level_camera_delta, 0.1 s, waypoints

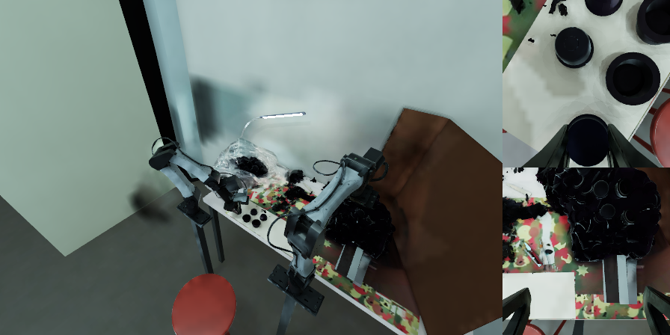R 378 555 543, 29 87 40, 79 1 -61, 98. L -69 842 731, 45 89 2, -9 7 -99, 33. Camera 881, 0 61 79, 100 0 0

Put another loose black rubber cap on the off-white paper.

R500500500 L502502494498502497496
